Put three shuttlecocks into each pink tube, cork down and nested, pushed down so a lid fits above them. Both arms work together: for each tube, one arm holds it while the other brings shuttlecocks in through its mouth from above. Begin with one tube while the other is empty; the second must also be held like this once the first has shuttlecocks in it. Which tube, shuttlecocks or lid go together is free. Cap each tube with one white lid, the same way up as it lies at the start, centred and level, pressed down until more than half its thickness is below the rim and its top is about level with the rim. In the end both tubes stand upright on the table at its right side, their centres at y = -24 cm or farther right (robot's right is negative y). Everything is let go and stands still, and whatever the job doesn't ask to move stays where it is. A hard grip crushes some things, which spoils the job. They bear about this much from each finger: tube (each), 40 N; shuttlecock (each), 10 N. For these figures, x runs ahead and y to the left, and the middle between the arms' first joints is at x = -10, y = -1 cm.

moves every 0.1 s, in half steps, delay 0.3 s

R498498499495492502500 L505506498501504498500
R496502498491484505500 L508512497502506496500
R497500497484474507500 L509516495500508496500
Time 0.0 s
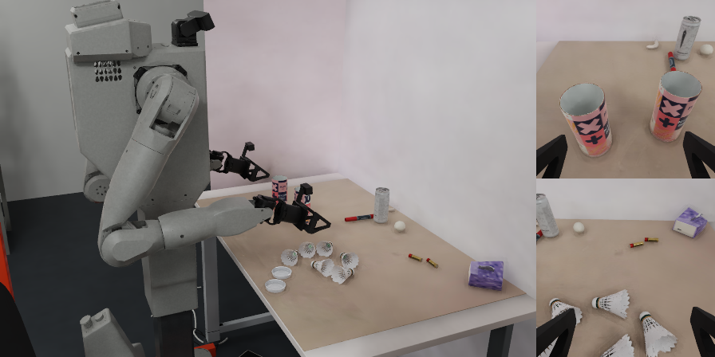C520 R546686653587534535538497408089e396678598 L498686770587534536538501407089e353678705

R499494491481470505500 L511516494499510497500
R500490489480466507500 L515518495502512496500
R499488491480466507500 L517522496503512493500
R499490493480466507500 L520526493501514492500
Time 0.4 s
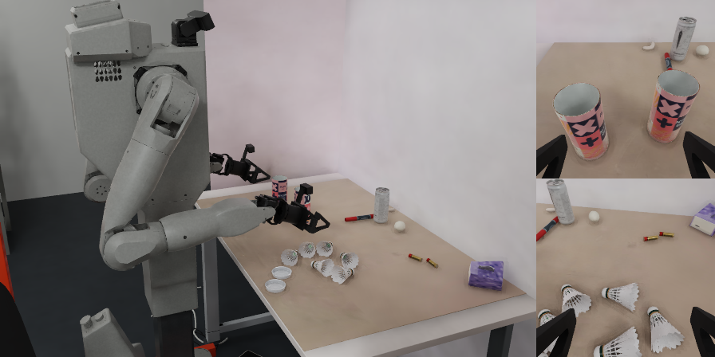C520 R544687655578541547553493416089e402677588 L500688769589532532534499406089e353678706

R499490493481466505500 L521530491500516494500
R501490492479464504500 L520526493502516494500
R502492490478464506500 L519526495503516493500
R502494490477464508500e594452411 L520526493501516492500
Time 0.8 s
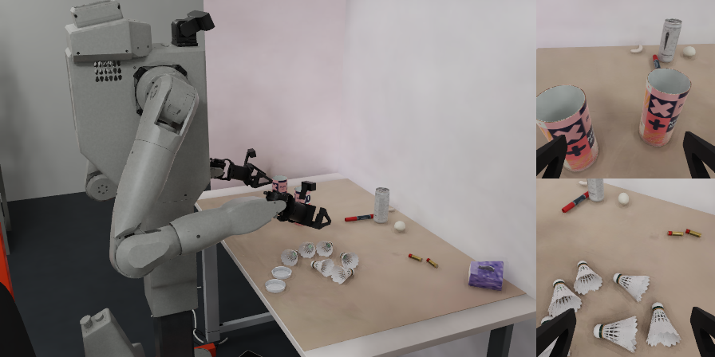C520 R543685654563551559573488433089e415673570 L504693767593527524525498403089e353679711

R502494490477464508500e599446415 L522528494500514494500
R501498487477462508500e602440419 L522528494501514492500
R500498489477462508500e606434425 L521526491501516492500
R501498487475460507500e610428432 L520528493502516494500
